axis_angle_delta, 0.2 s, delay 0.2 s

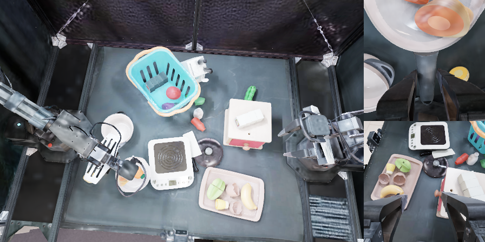R -38 -266 252, -11 66 -75, 99 16 -1, 48. L -102 257 97, -2 -1 -100, -94 33 1, 24. Camera -234 21 923, 34 1 -94, 7 -100 2

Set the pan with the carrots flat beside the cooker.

right position: 0.1 0.3 -0.9; rotation: -0.94 -0.33 -0.03 1.8; gripper: 4.9
left position: -0.2 2.4 -3.1; rotation: 0.03 -0.03 -1.00 10.2; gripper: 0.0
